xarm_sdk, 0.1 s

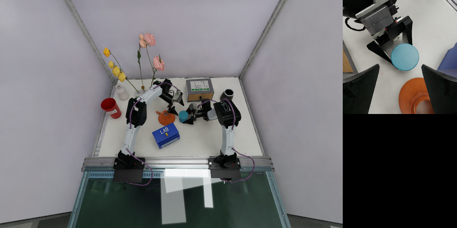R 328 -59 23, -10 99 -11, -100 -10 1, 63. L 352 -32 116, -40 -81 -44, -89 46 -4, 87. Camera -170 0 962, 50 3 -87, 0 -100 -3
right.set_servo_cartesian([327.7, -58.7, 23.0, 175.7, 83.8, -88.6])
right.set_gripper_position(620)
left.set_servo_cartesian([352.3, -32.2, 116.3, -174.2, -63.7, -122.6])
left.set_gripper_position(850)

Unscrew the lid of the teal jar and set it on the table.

right.set_servo_cartesian([324.0, -56.5, 17.1, 169.7, 84.3, -93.1])
right.set_gripper_position(510)
left.set_servo_cartesian([345.2, -27.6, 105.6, -178.3, -62.6, -120.0])
